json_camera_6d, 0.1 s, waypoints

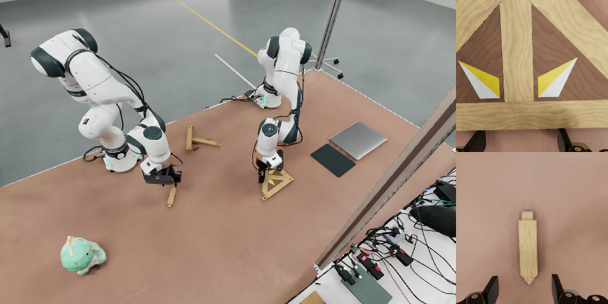R -282 157 1211, 1 66 75, -100 -5 6, 60. L 177 133 1351, -1 66 75, -12 74 -66, 75. Camera 1104, 1 -67 -75
{"right": {"position": [-0.282, 0.157, 1.211], "rotation": [-0.073, 0.750, -0.658, -0.997, -0.047, 0.057], "gripper": 0.060}, "left": {"position": [0.177, 0.133, 1.351], "rotation": [0.992, 0.101, -0.074, -0.125, 0.741, -0.660], "gripper": 0.075}}

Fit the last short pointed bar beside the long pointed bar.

{"right": {"position": [-0.284, 0.189, 1.224], "rotation": [-0.072, 0.744, -0.664, -0.997, -0.058, 0.043], "gripper": 0.059}, "left": {"position": [0.176, 0.134, 1.351], "rotation": [0.992, 0.101, -0.078, -0.127, 0.740, -0.661], "gripper": 0.076}}
